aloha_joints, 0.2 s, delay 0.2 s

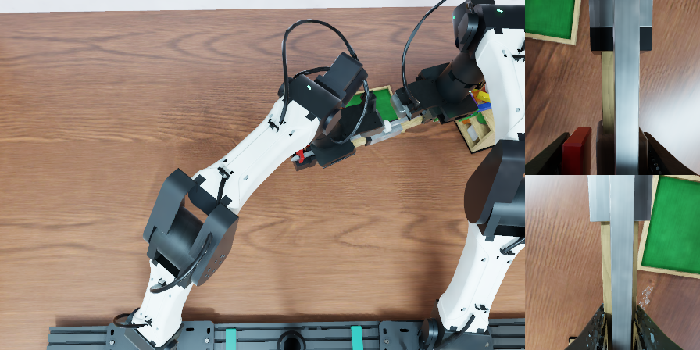R joints -3 126 117 -85 -11 -116, 409 -253 137, -6 18 -98, 93 36 0, 16. L joints -40 123 107 -58 11 29, 351 -80 123, 10 -31 -95, -94 -34 1, 36. Camera 22 31 905, 33 3 -94, 0 -100 -4
[-0.706, 2.149, 1.865, -1.010, 0.197, 0.509, 0.38, -0.056, 2.198, 2.034, -1.483, -0.187, -2.026, 0.17]

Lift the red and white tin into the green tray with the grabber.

[-0.703, 2.129, 1.872, -1.016, 0.198, 0.511, 0.34, -0.055, 2.194, 2.033, -1.484, -0.187, -2.027, 0.00]
